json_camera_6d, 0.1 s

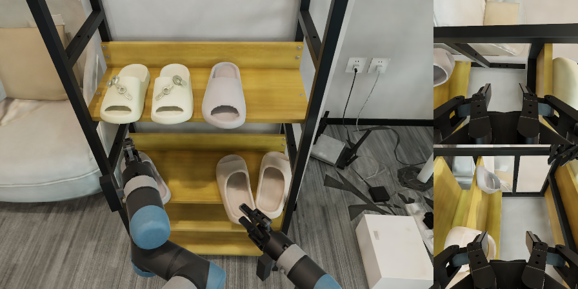R 78 200 923, -63 -53 56, -3 -71 -71, 57. L -227 15 864, -34 -54 77, -10 -79 -60, 41. Camera 1401, -1 -69 -72
{"right": {"position": [0.078, 0.200, 0.923], "rotation": [-0.773, 0.467, -0.429, -0.033, -0.706, -0.708], "gripper": 0.057}, "left": {"position": [-0.227, 0.015, 0.864], "rotation": [-0.934, 0.281, -0.220, -0.097, -0.793, -0.602], "gripper": 0.041}}

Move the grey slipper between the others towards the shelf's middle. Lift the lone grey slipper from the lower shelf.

{"right": {"position": [0.080, 0.210, 0.934], "rotation": [-0.805, 0.436, -0.404, -0.036, -0.714, -0.699], "gripper": 0.057}, "left": {"position": [-0.224, 0.022, 0.887], "rotation": [-0.915, 0.318, -0.247, -0.125, -0.807, -0.577], "gripper": 0.041}}
